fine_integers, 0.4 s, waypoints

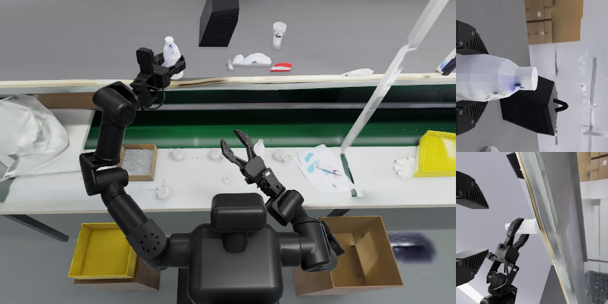R 402 2 457, 69 59 43, -65 76 0, 62. L 680 210 592, 94 -28 -21, -29 -96 -1, 60. Camera -160 42 1263, 52 -3 -85, -3 -100 2
40205,232,45713,-3996,10810,6336,6181,67957,20996,59164,22887,-3476,18491,5951

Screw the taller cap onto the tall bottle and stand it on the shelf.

40201,240,45688,-3989,10827,6341,6226,73780,21234,58686,23268,-2649,18729,1820
